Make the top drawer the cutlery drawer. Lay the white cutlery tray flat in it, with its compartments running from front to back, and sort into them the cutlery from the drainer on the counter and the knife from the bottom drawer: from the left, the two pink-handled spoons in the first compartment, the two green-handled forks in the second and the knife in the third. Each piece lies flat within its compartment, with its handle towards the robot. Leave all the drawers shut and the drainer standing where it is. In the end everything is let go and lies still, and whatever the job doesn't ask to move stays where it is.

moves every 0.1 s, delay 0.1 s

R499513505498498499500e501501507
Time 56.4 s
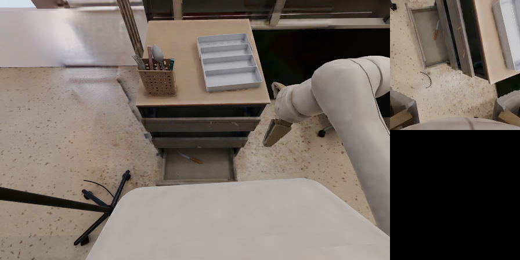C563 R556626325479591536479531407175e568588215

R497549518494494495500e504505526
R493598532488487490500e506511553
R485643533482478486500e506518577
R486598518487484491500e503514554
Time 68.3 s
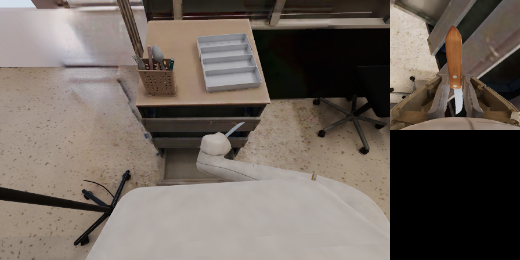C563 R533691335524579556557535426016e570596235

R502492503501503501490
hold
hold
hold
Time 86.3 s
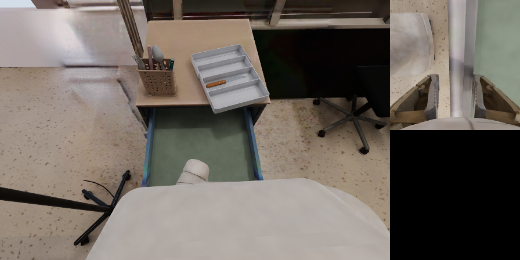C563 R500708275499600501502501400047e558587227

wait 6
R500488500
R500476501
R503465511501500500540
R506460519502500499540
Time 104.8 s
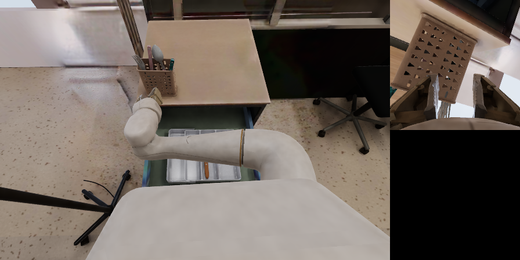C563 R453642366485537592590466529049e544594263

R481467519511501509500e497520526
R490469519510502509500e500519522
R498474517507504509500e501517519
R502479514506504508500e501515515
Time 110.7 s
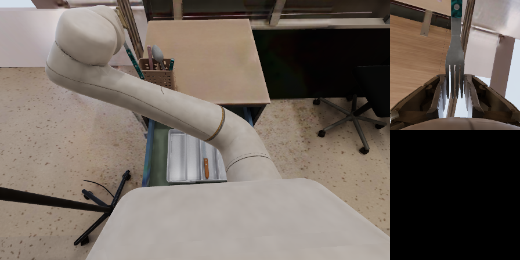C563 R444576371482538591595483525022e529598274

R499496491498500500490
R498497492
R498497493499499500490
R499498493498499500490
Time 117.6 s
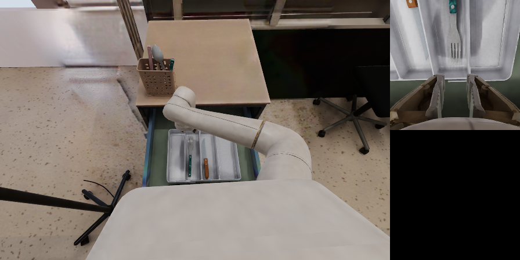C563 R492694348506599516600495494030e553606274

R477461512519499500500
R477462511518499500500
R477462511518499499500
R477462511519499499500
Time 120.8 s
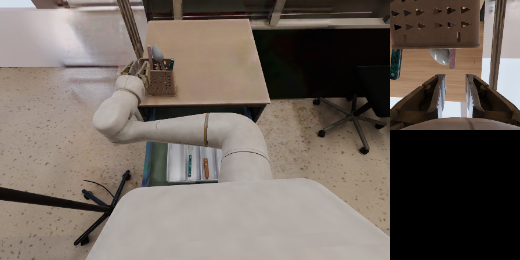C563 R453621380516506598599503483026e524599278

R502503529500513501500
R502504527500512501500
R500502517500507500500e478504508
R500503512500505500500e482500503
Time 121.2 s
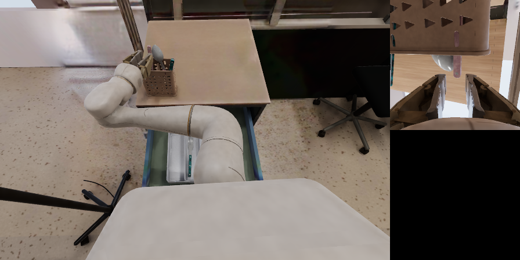C563 R455622391532507594595505468026e514603285

R501499512500505500500
R501500512500504500500
R502502511
R503501509
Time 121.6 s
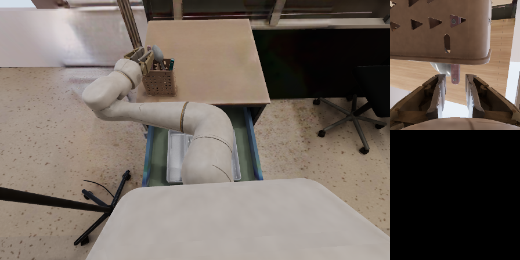C563 R455622394536506593593505463026e509604287

R504500508e497496497
R504500507e496495496
R500498503
R499500503
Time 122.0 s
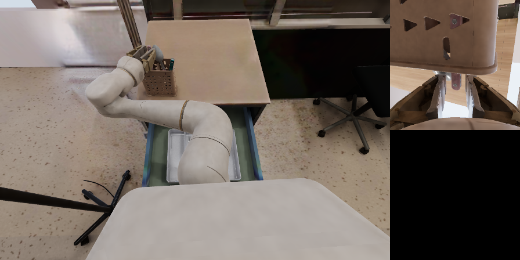C563 R457622397537506593593505463026e508603286

R502501504
R503501505
R503500505e497496496
R503500504500500500474e497495496
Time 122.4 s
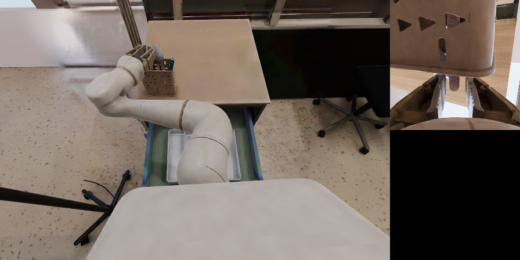C563 R457623399537507593593505463026e507603286

R499499500500499500474
R499500500500500500487
R500500500500500500488
R500500500500500500488
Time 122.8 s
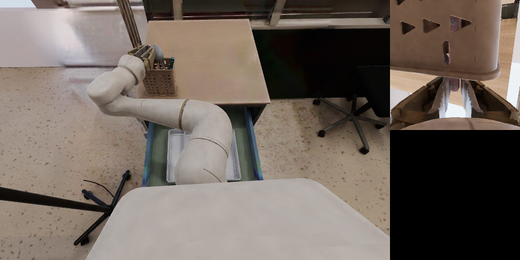C563 R457622399536507593593505463013e507602285

R500500500500500500488
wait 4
R500490500501498500490
R500481499501497500490
R502468498502495501490
R503461498502493501490
R504451497503491502490
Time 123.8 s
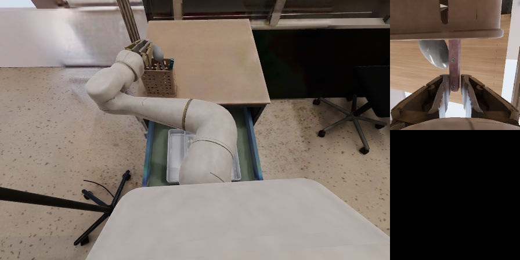C563 R456615399530505595595505470013e510600283

R504445496504489502490
R505441495505488502490
R506440494505489502490
R506443488502490502490
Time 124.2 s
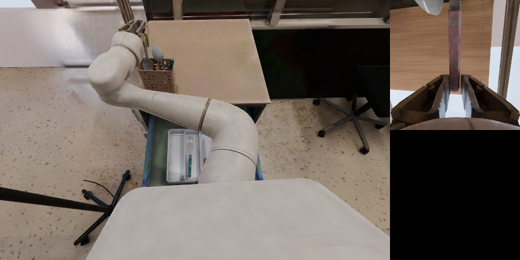C563 R456591397512500599599507488013e522594275

R505447483500490502490
R505463473496494502490
R506481467492498501490
R501489468492499501490
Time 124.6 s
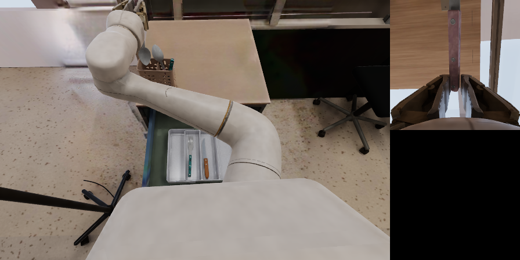C563 R458578388503507600600508496013e529591269

R500491477495500501490
R499492481496500501490
R499494482495499500490
R500494484496499500490
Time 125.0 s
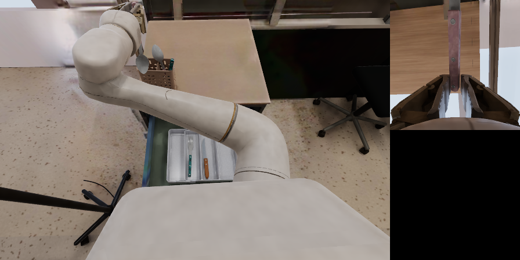C563 R458575380503515599600507496013e532590266

R500495487497500501490
R499496489
R499497491498500501490
R500498493
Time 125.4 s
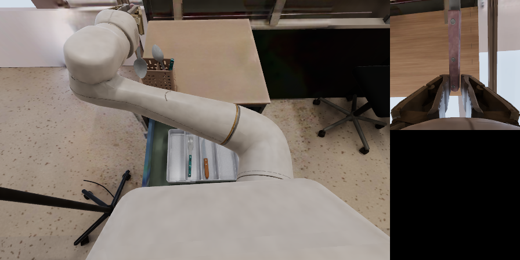C563 R459574376503519598600508495013e533589264

R499497494498499500490
R500497493
R500497493499500500490
R500498494
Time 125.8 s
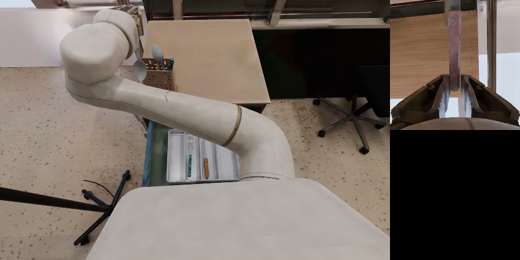C563 R459574374503520598600507496013e533589264

R498499497500504523490
R500499499502509547490
R501500500502511553490
R502500501502512552490
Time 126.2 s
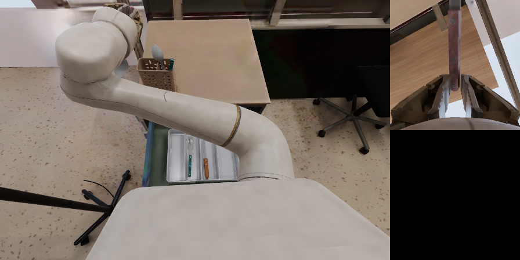C563 R458574372502520598580558487013e533589264

R501500501502511553490
R501501501502511553490
R503500501502511552490
R502500501503512553490
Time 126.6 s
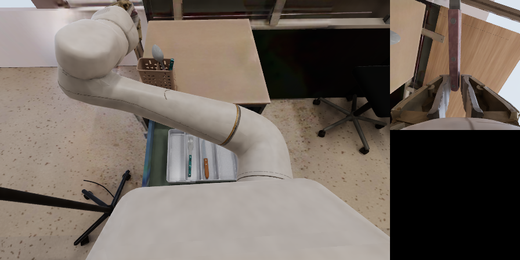C563 R457574372502520598522596481013e533590265

R502500500501507530490
R502501500500502506490
hold
hold
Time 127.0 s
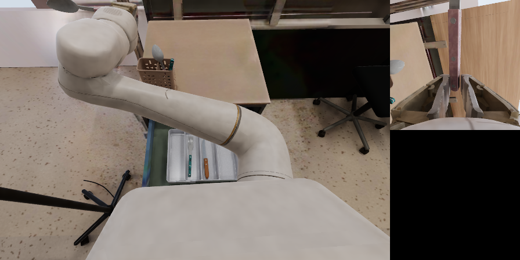C563 R457574372503519598485597482013e533590265

hold
R500505501499500501490e501500500
R497521501495499502490e503501500
R495544501490498504490e506502500
R495566500486498506490e509503499
R499585496481499507490e512504499
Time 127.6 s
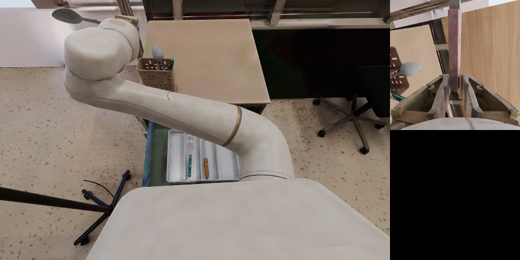C563 R455590372499532595480593469013e535591265

R504600489476501509490e514505499
R511612480472504511490e517506499
R518618469470507512490e519507498
R524619457467511513490e522508497
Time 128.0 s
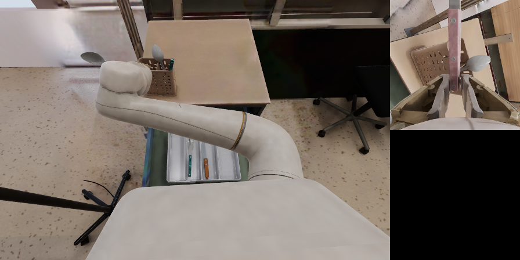C563 R456634362493565576464569437013e541593264

R529613445465515513490e523509496
R531605435465519513490e525510495
R531592427465522512490e526510494
R530578423466523511490e526510492
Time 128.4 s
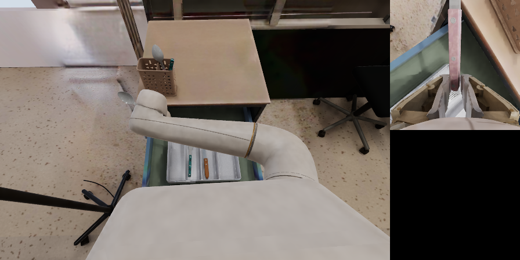C563 R465676335492593536436523426013e550596263

R526562424469523509490e526510491
R522548428471522507490e524509490
R517535436475520506490e521508491
R513524449480517504490e517507491
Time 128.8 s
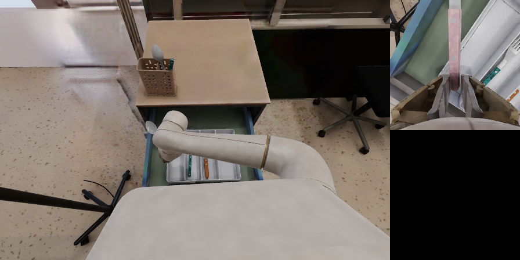C563 R473696306486599498415487448013e558600260

R509515462485513503490e513505493
R505509477491508502490e508503496
R502504491496503500490e503502499
R500501498
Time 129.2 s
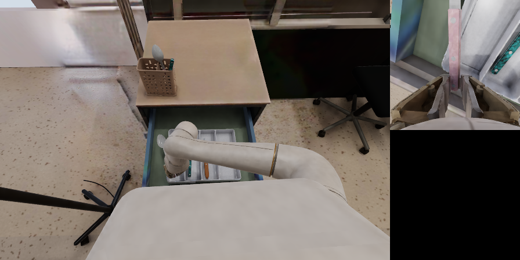C563 R476701296483597486410479461013e562601258

hold
hold
hold
R500502504499505500490
R500506508498510499490
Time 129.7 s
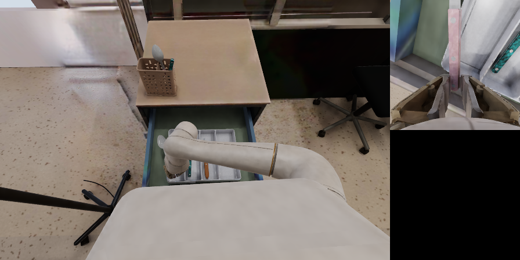C563 R476701296483597485410479463013e562602258

R499509512498514498490
R498510514497516497490
R499512514497515498490
R499515513498514498490
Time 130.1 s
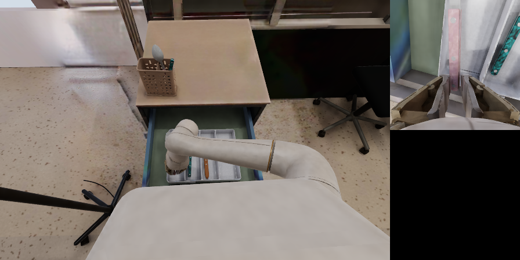C563 R475705301483597485403481486013e561603262

R500518508499509498490
R499518503499503499490
R500516500
R501513500499501500490
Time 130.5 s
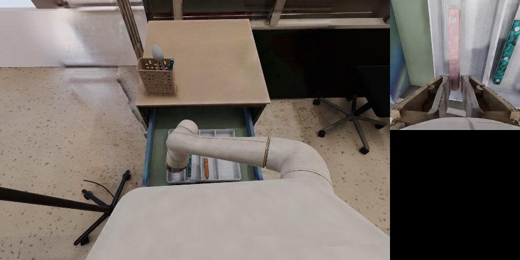C563 R475711304483597485402482495013e560605266

R501508500e494497502
R501507500e493495501
R500506500
R500506499
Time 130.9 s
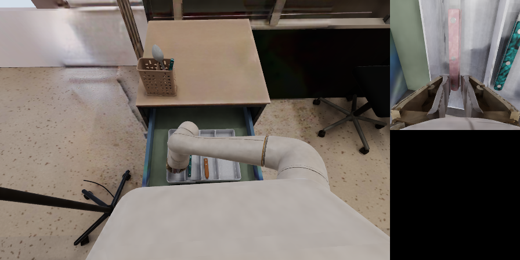C563 R475714304483597485402482496013e559605268

R500507499
R501507499
R501507499
R501505500
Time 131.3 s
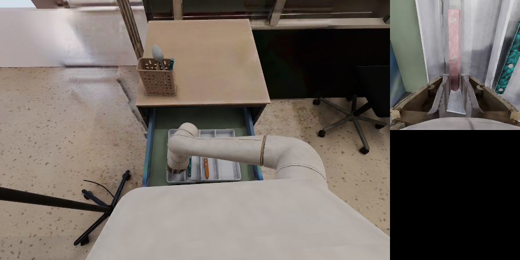C563 R475716304483597485402482496013e558605269

R500503500500500499514e495495500
R500501500500500499510e495495499
R500499499501499500508
hold
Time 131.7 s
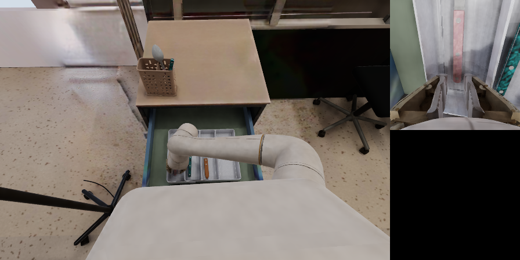C563 R475717304483597485402482496022e557605269

hold
hold
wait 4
R500488501
R500476500
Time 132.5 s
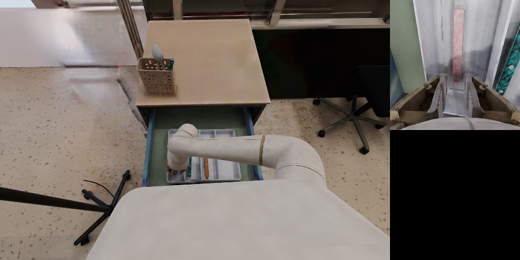C563 R475716303483597485402482495022e557603267

R498462508504500499533
R496455514507500498533
R492455526513499497520
R491459534518499496500
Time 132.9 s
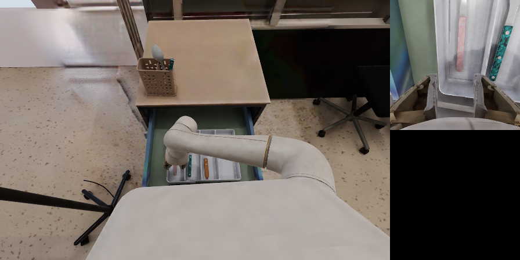C563 R475700309487599495401486493054e557599261

R489460536519498496500
R489460536519498496500
R489461535519498496500
R489461535520498495500
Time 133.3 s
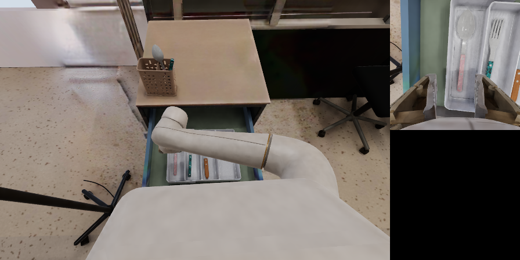C563 R472685324493597522401495489054e553595257

R489461535520498495500
R488461534519498496500
R488461535518498496500
R488461535519498495500
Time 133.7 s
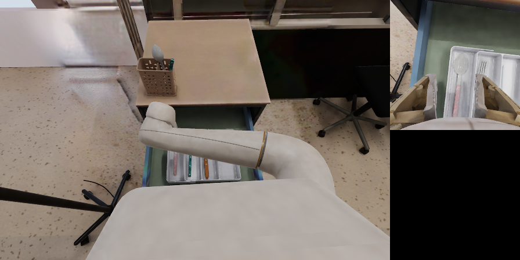C563 R469672337498589545401505487054e550593256

R488462534519498495500
R488462533519498496500
R489462534518499496500
R490462534518499496500
